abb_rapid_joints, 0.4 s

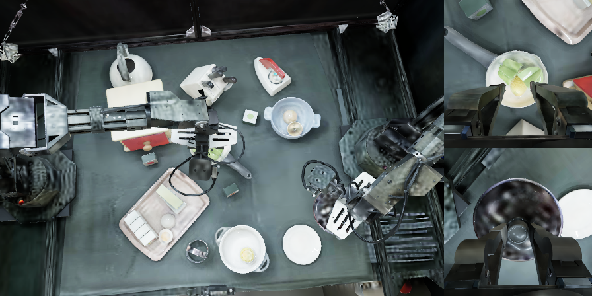R joints 42 -21 47 0 65 86, -146 -314 100, 1 -3 -100, -72 69 -3, 25. L joints 6 26 -10 -2 73 103, 51 -3 91, -3 -1 -100, 12 99 -1, 32. Camera -191 -25 909, 27 -2 -96, -9 -100 -1
T_ROB_R: MoveAbsJ [41.8,-21.4,46.6,0.1,65.5,86.1], vmax, fine, tool0;
T_ROB_R: g_MoveTo 25.4;
T_ROB_L: MoveAbsJ [6.0,25.6,-9.6,-1.7,73.5,102.8], vmax, fine, tool0;
T_ROB_L: g_MoveTo 31.9;

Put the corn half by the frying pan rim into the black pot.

T_ROB_R: g_MoveTo 0.0;
T_ROB_L: MoveAbsJ [8.9,25.1,-8.6,-0.6,73.3,109.3], vmax, fine, tool0;
T_ROB_L: g_MoveTo 30.9;
